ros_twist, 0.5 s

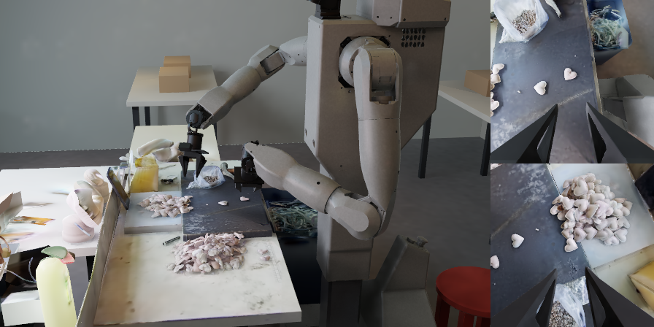R 532 -251 78, 14 45 -88, 93 -36 -4, 45. L 334 -90 76, -1 -58 -82, -100 7 -4, 46. Camera 534 1803 865, -9 -93 -34, -99 10 0

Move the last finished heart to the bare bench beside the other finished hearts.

right_twist: {linear: {x: 0.021, y: 0.013, z: -0.033}, angular: {x: 0.01, y: 0.00, z: 0.10}}
right_gripper: {position: 0.046}
left_twist: {linear: {x: 0.004, y: -0.069, z: -0.029}, angular: {x: -0.01, y: -0.02, z: 0.02}}
left_gripper: {position: 0.047}
